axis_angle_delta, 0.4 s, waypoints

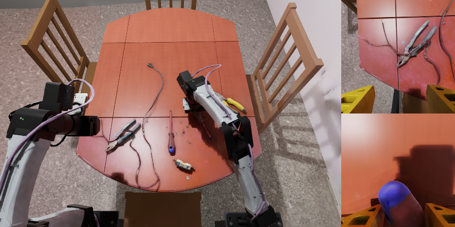R 474 -112 33, 16 -13 -98, 3 -99 14, 40. L 283 281 264, 40 0 -92, 0 -100 0, 52. Camera -8 -20 876, 48 3 -88, 1 -100 -3

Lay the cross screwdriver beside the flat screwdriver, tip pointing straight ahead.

right position: -0.1 -0.1 2.9; rotation: -0.97 0.24 -0.01 0.3; gripper: 3.3
left gripper: 5.3
